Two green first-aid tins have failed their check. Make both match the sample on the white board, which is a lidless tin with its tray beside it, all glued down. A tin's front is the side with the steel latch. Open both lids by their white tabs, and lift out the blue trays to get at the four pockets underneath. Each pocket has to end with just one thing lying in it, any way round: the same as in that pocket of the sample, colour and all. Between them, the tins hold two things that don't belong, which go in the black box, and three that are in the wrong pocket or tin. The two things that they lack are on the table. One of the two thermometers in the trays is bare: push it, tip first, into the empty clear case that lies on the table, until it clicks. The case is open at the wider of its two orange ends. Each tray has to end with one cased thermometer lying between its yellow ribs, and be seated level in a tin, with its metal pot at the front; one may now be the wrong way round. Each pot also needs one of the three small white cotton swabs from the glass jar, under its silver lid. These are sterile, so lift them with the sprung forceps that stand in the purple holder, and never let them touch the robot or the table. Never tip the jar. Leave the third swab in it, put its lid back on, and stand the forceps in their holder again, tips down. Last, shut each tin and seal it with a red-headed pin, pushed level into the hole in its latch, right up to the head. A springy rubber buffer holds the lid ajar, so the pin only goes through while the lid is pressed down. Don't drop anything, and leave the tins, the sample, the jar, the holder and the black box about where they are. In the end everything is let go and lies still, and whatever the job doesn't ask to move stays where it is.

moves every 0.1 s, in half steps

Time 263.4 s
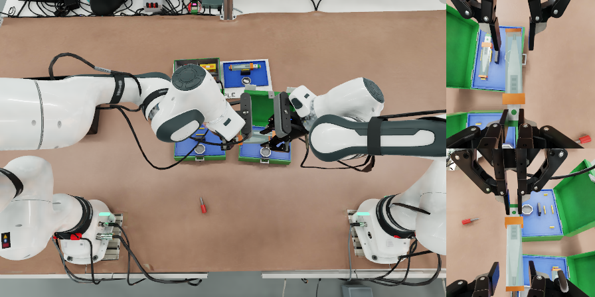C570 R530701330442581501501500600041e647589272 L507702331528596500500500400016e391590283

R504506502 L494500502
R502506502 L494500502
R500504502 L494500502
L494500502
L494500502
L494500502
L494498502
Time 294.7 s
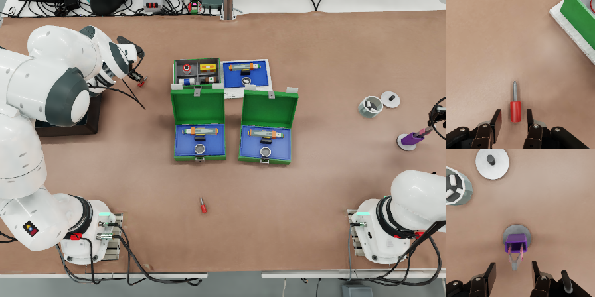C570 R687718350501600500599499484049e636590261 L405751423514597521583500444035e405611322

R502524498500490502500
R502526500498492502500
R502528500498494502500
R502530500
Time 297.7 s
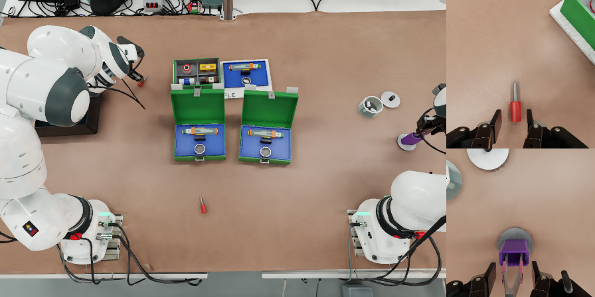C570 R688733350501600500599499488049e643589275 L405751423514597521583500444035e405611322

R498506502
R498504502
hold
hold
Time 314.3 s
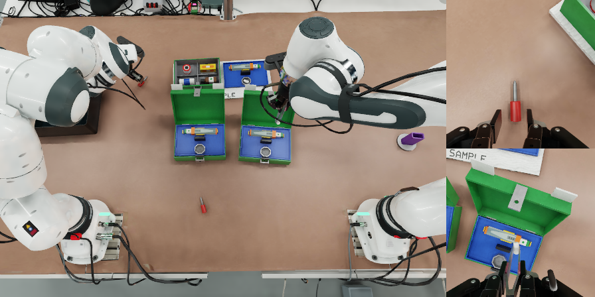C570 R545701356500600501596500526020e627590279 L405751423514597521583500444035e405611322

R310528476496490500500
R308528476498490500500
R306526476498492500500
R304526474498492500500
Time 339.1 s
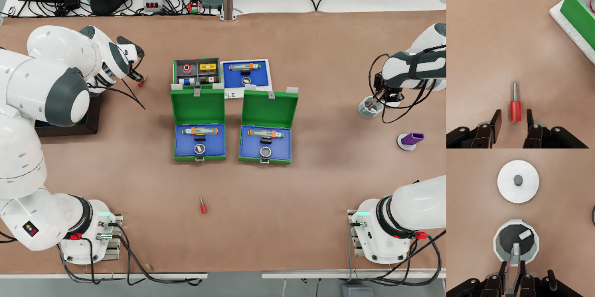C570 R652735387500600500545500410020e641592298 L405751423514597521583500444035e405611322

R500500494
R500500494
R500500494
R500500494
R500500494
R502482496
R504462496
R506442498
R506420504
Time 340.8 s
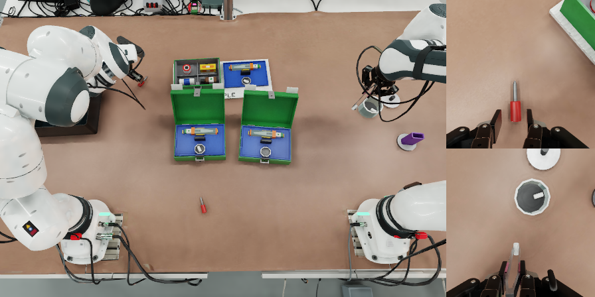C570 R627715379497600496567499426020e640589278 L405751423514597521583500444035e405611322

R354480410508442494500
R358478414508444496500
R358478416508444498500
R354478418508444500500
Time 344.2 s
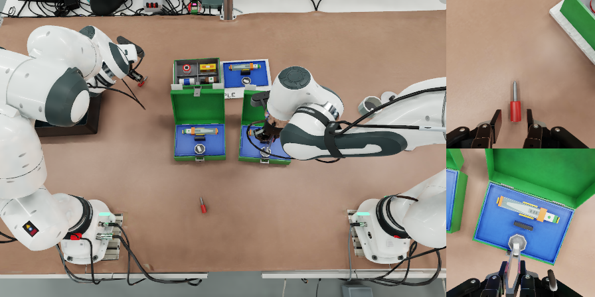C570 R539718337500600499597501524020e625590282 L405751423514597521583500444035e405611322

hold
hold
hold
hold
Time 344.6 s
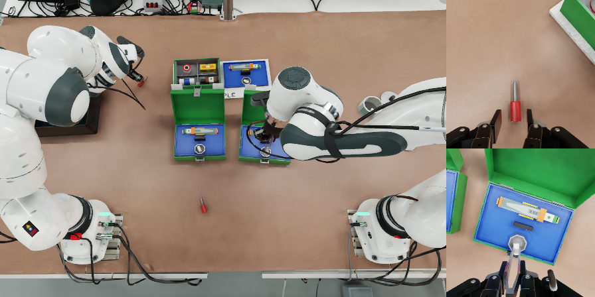C570 R539718337500600499597501524020e625590281 L405751423514597521583500444035e405611322

hold
R504498500
R504498500
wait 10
R502506500
R502512500
R502514502
R500518502
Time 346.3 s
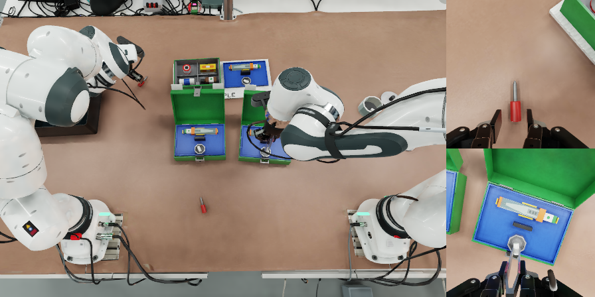C570 R539718337500600499597500524020e625590281 L405751423514597521583500444035e405611322

R498522504
R498522506
R496520506
R496518504
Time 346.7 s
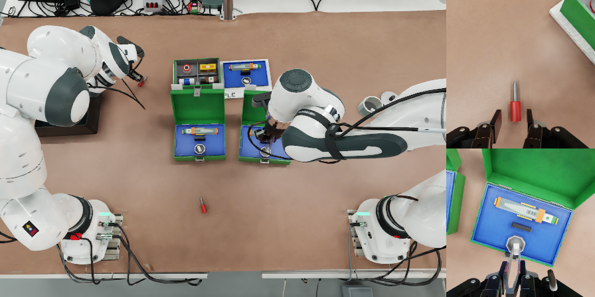C570 R540719337500600500597500524020e625590281 L405751423514597521583500444035e405611322

R494516504
R494516504
R492516504
R492516504
R492516504
R494516504
R494516504
R494516504
R494514504
R494512502
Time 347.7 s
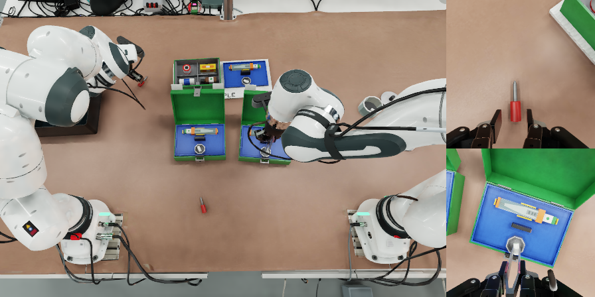C570 R540720337500600500597500524020e625590282 L405751423514597521583500444035e405611322

R494512502
R494508502
R494504504
R494500504
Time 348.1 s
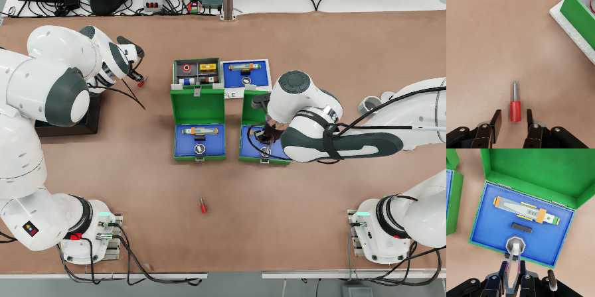C570 R540722337500600500597500524020e624590283 L405751423514597521583500444035e405611322

R494500504
R494498504
R494498504
R494498504
R494498504
R494498504
R494500504
R494500504
R496500502
R496500502
hold
R496506502
R496512502
R496516502
R496520502
R498522502
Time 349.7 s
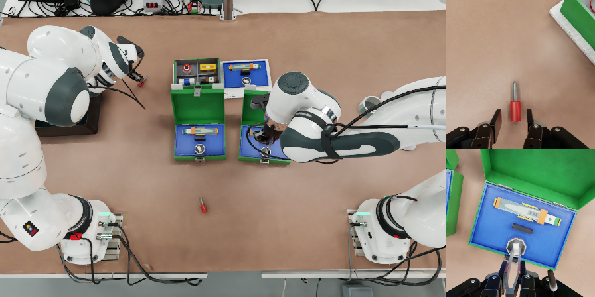C570 R539723337500600499597500524020e623591284 L405751423514597521583500444035e405611322

R498520502
R500514502
R500508500
R500504500
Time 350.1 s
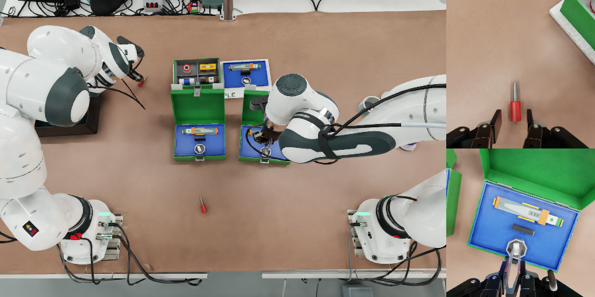C570 R539725337500600499597500524020e622591285 L405751423514597521583500444035e405611322

hold
hold
R500502500502500500504
hold
hold
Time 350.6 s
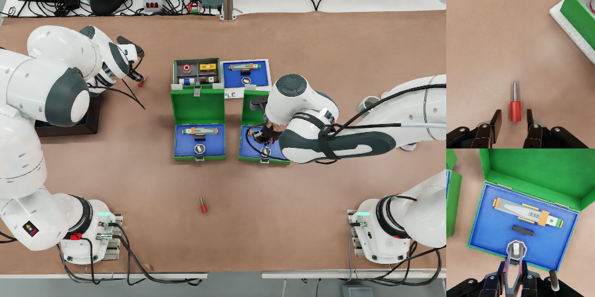C570 R539725337500600500597500524024e622591285 L405751423514597521583500444035e405611322

hold
hold
hold
hold
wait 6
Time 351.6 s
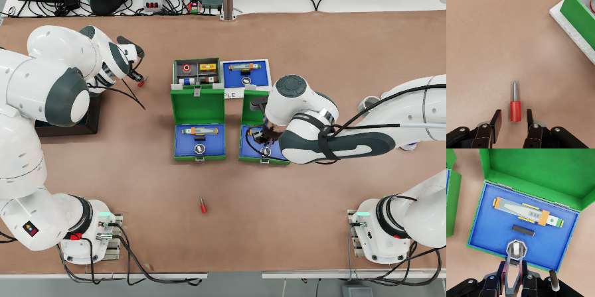C570 R539726337500600500597500524024e622591285 L405751423514597521583500444035e405611322

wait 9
R502478500
R502458500
R506428504
R512402504
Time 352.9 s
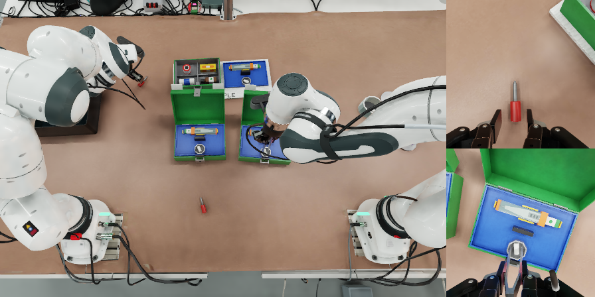C570 R539722338500600501597500523024e624591284 L405751423514597521583500444035e405611322

R558410528498504498500
R600428550496506500500
R638454568494508500500
R660474576494510502500
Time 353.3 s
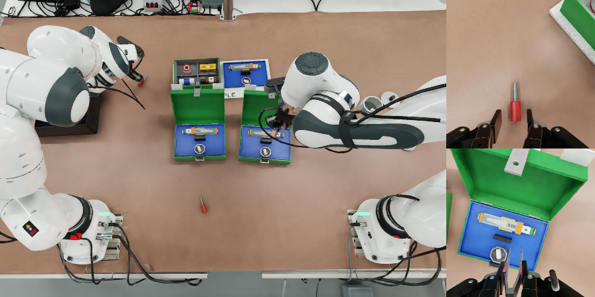C570 R552713348501600503598499520024e631589278 L405751423514597521583500444035e405611322

R668484572492510502500
R666486566494510502500
R668484550494510502500
R670482540496510502500
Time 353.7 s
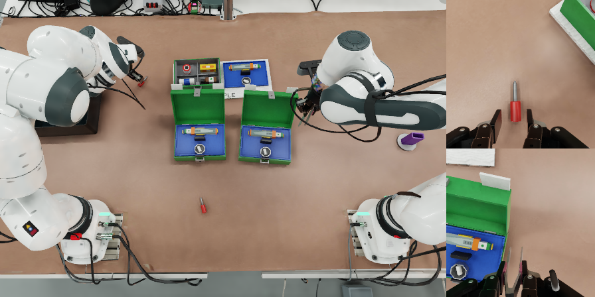C570 R577712361500600501599500512024e638589275 L405751423514597521583500444035e405611322

R674480530496508502500
R680478526498508500500
R682476518498508500500
R682476512498508500500
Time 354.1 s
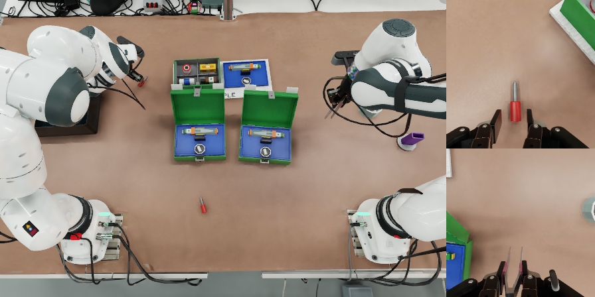C570 R600712367500600500600500506024e643589270 L405751423514597521583500444035e405611322

R682478496498508500500
R680478484498508500500
R680478474498508500500
R678478470500508500500
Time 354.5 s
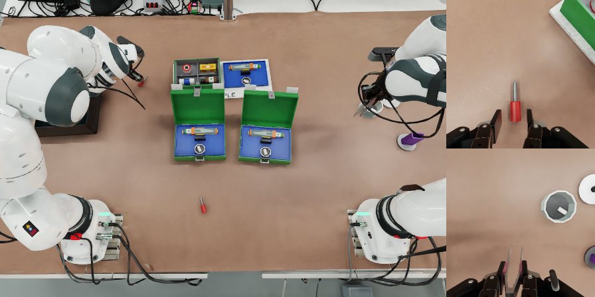C570 R631710368501600500600499499024e648590263 L405751423514597521583500444035e405611322

R676478460500508502500e528518424
R674478450500508502500e524520424
R670478436500508502500
R666478428500506502500
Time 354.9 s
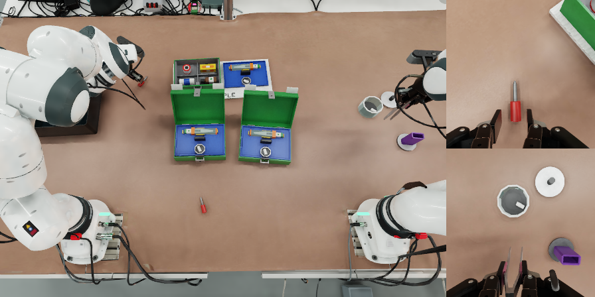C570 R659709363501600500600499493024e652592255 L405751423514597521583500444035e405611322

R662478422500506502500
R660478420500506502500
R632492432500506502500
R604506444
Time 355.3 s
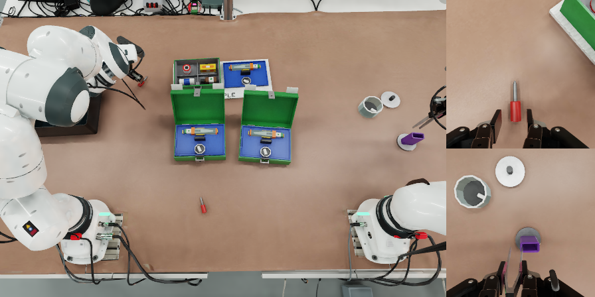C570 R682709354500600500599500487024e652594248 L405751423514597521583500444035e405611322

R560512464
R530514482
R512512494
R508512498
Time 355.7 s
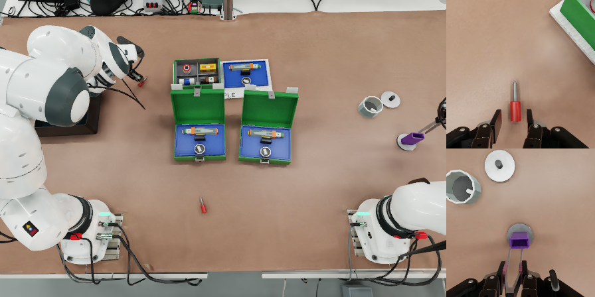C570 R686711350499600501599501486024e652595247 L405751423514597521583500444035e405611322

R510510498
R512508498
R514504498
R516504498
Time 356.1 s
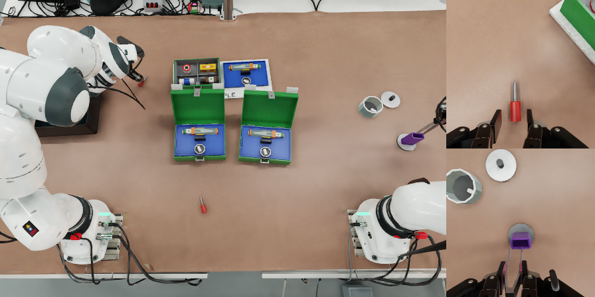C570 R686712350499600501599501487024e652594247 L405751423514597521583500444035e405611322

R516502498
R516502498
R516502498
R516502498
R516502498
R516502498
R514500498
R510498500
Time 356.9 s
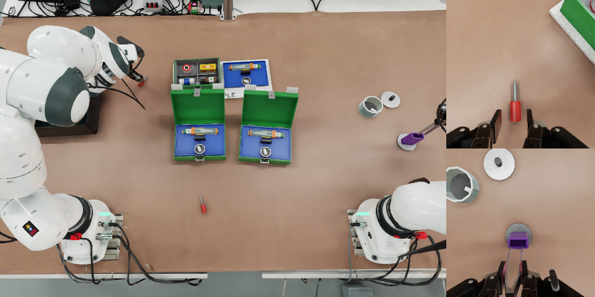C570 R687713350499600500599501488024e652594248 L405751423514597521583500444035e405611322

R506496502
R504494504
R502492504
R502492504
R502494502
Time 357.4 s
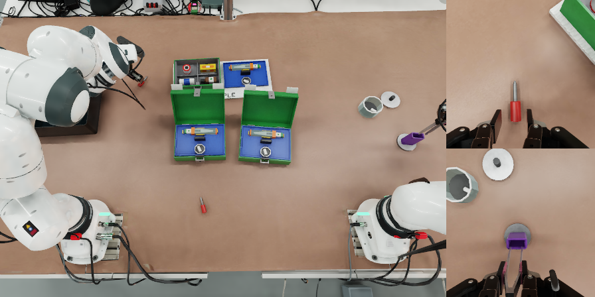C570 R688713350500600500599500488024e651594248 L405751423514597521583500444035e405611322

R500496500
hold
hold
hold
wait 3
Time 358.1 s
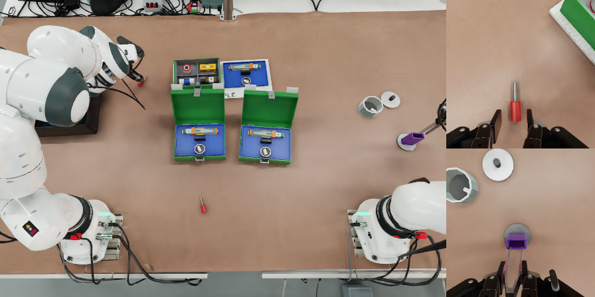C570 R688712350500600501599500488024e651594248 L405751423514597521583500444035e405611322

hold
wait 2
R500506498
R498512498
R498516498
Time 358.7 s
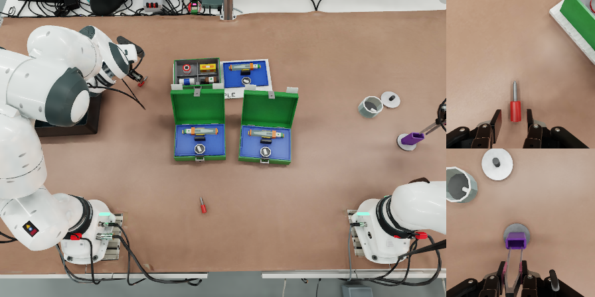C570 R688713350500600500599500488024e651594249 L405751423514597521583500444035e405611322

R498514500
R498518502
R498520504
R498522506
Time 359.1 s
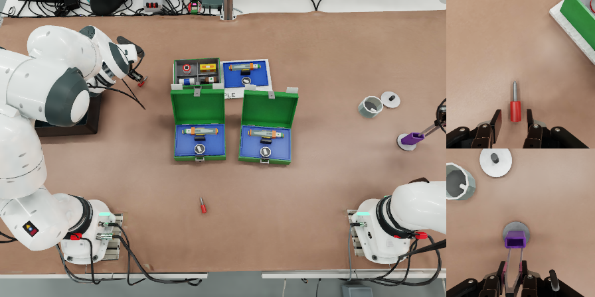C570 R688714350501600498599499488024e651593251 L405751423514597521583500444035e405611322

R498520506
R498516504
R496512504
R496508504
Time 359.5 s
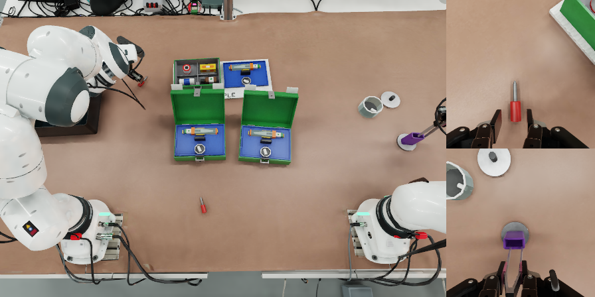C570 R688716350501600497599499488024e651592252 L405751423514597521583500444035e405611322

R494506504506502502500
R494506504506502502500
R494506504506502502500
R494506504506502502500
R494506504506502502500
R494508502
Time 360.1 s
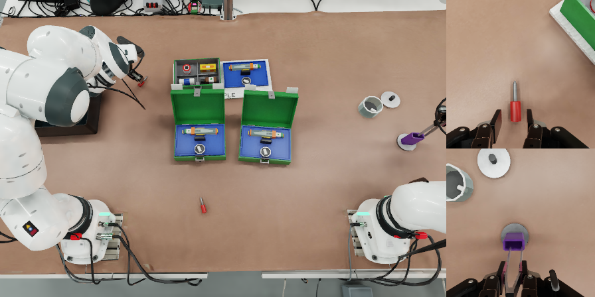C570 R689716350501600499599499488024e651593252 L405751423514597521583500444035e405611322

R492506500
R492504498
R494502500
R494500500
R494500500
R494500500
R494500500
R494500500
R494500500
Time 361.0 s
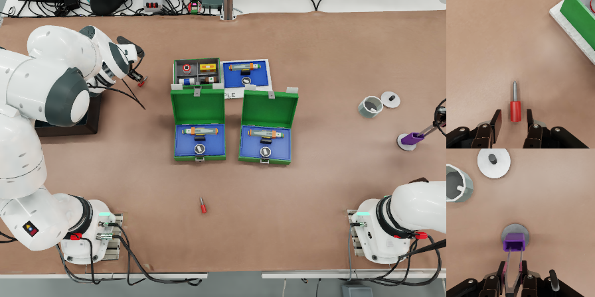C570 R688717350501600499599499487024e651593252 L405751423514597521583500444035e405611322

R494500500
R494498502
R496496502
R496496502
R496496502
R496496502
R496502502
R496508502
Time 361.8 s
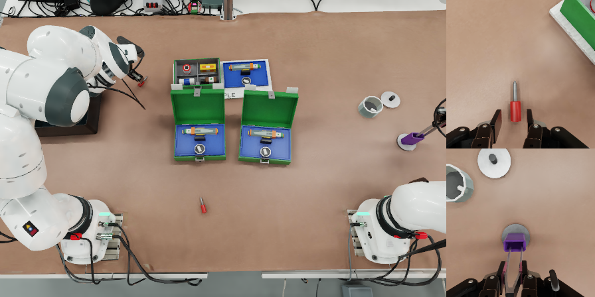C570 R688717350500600500599500487024e651593252 L405751423514597521583500444035e405611322

R496514500
R496518500
R498518500
R500520502
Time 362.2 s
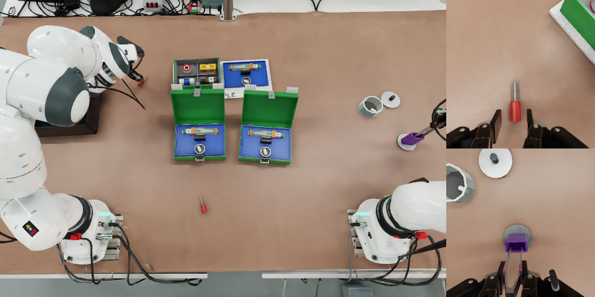C570 R687719350499600501599501487024e652593252 L405751423514597521583500444035e405611322

R502522502
R504524502
R506528502
R506526502
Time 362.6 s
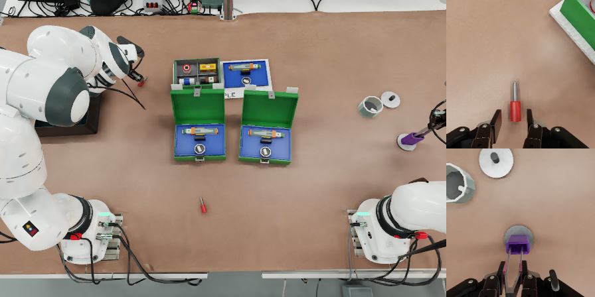C570 R687721350499600502599501487024e652592253 L405751423514597521583500444035e405611322

R508526502
R508526502
R508528502
R506528502
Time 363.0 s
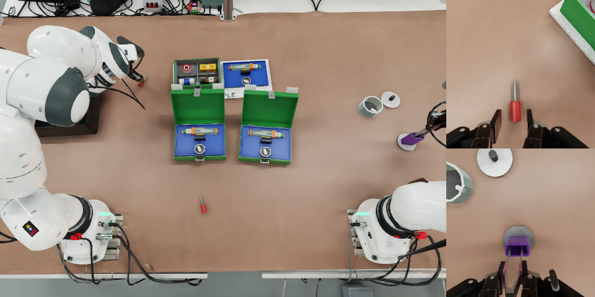C570 R687724350499600502599501486024e652592256 L405751423514597521583500444035e405611322

R506528502
R506526502
R508528500
R508528500
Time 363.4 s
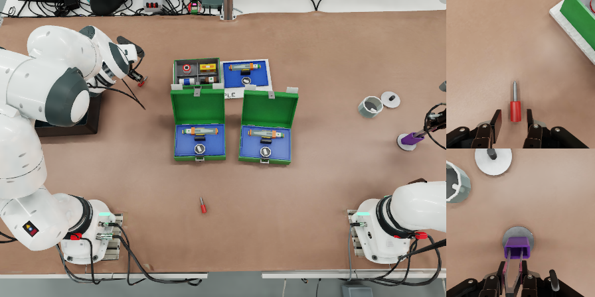C570 R687727350500600502599501486024e653591259 L405751423514597521583500444035e405611322

R506528500
R506526500
R506528500
R506528500
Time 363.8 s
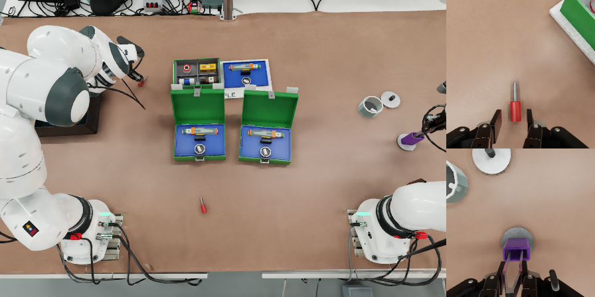C570 R687729350500600502599500486024e653591261 L405751423514597521583500444035e405611322

R506530500
R504530500
R504528500
R504522500
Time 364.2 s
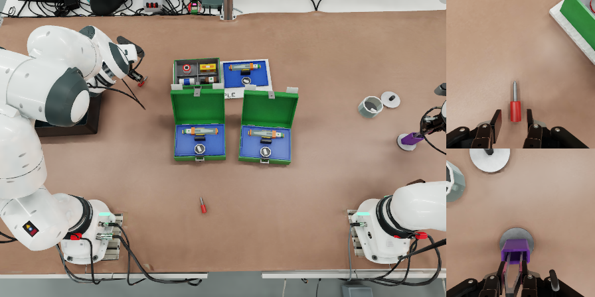C570 R687732350501600502599500487024e653590264 L405751423514597521583500444035e405611322

R504516500
R502512500
R502510500
R502508502
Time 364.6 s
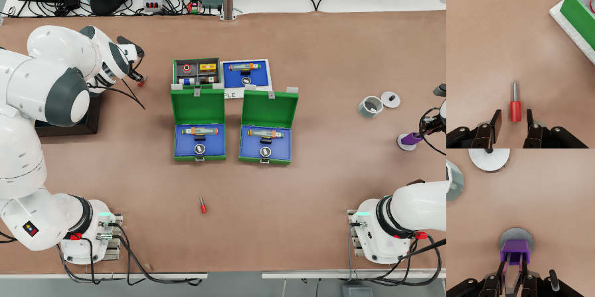C570 R687733350501600501599499487024e653590266 L405751423514597521583500444035e405611322

R502508502
R502508502
R502506502
R502506502
R504506502
R504506502
R504506502
R504506502
R502506502
R504504502
